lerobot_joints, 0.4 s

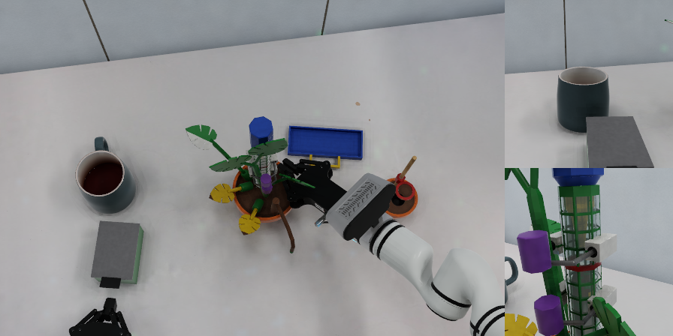R joints 15 113 -123 -52 -17 -20 40, 461 -71 65, 73 57 -37, 62 -79 0, 5. L joints 19 -93 159 82 106 -44 -140, 274 218 53, 88 -19 -43, -21 -98 1, 0. Camera 102 23 1030, 35 -4 -94, -11 -99 0
{"right_j1.pos": 15.5, "right_j2.pos": 113.0, "right_j3.pos": -122.7, "right_j4.pos": -51.8, "right_j5.pos": -17.0, "right_j6.pos": -20.0, "right_j7.pos": 39.6, "right_grip.pos": 8, "left_j1.pos": 19.2, "left_j2.pos": -93.1, "left_j3.pos": 159.0, "left_j4.pos": 82.3, "left_j5.pos": 106.2, "left_j6.pos": -44.4, "left_j7.pos": -139.7, "left_grip.pos": 0}

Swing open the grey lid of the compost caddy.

{"right_j1.pos": 15.5, "right_j2.pos": 113.0, "right_j3.pos": -122.7, "right_j4.pos": -51.8, "right_j5.pos": -17.0, "right_j6.pos": -20.0, "right_j7.pos": 39.6, "right_grip.pos": 0, "left_j1.pos": 20.1, "left_j2.pos": -95.5, "left_j3.pos": 157.5, "left_j4.pos": 78.5, "left_j5.pos": 109.8, "left_j6.pos": -45.8, "left_j7.pos": -142.2, "left_grip.pos": 1}
